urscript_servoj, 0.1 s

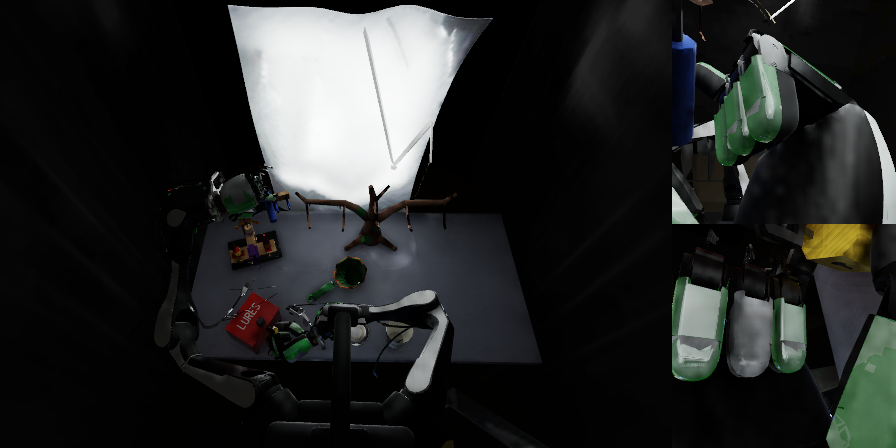R joints -36 -106 75 -99 44 -91, 231 222 54, 33 61 -72, 88 -48 -1, 34, tips 38 102 68, 42 42 74, 23 75 5, 37 73 -8, 46 76 -27. L joints -33 -50 96 104 -72 -19, 507 227 402, 19 -62 -76, 19 -73 65, 19, tips 22 -94 80, 22 -48 82, 17 -74 18, 35 -74 8, 51 -73 -3. Camera -157 2 1291, 56 2 -83, 4 -100 0
servoj([-0.6368, -1.8563, 1.3105, -1.7298, 0.7652, -1.5933]) # right
rq_move(163) # right
set_thumb([0.038, 0.102, 0.068]) # right
set_index([0.042, 0.042, 0.074]) # right
set_middle([0.023, 0.075, 0.005]) # right
set_ring([0.037, 0.073, -0.008]) # right
set_little([0.046, 0.076, -0.027]) # right
servoj([-0.5731, -0.8710, 1.6710, 1.8204, -1.2536, -0.3304]) # left
rq_move(204) # left
set_thumb([0.022, -0.094, 0.080]) # left
set_index([0.022, -0.048, 0.082]) # left
set_middle([0.017, -0.074, 0.018]) # left
set_ring([0.035, -0.074, 0.008]) # left
set_little([0.051, -0.073, -0.003]) # left

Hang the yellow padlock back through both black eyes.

servoj([-0.6376, -1.8573, 1.3114, -1.7292, 0.7652, -1.5945]) # right
rq_move(106) # right
set_thumb([0.038, 0.106, 0.069]) # right
set_index([0.042, 0.039, 0.075]) # right
rq_move(255) # left
set_index([0.022, -0.047, 0.082]) # left
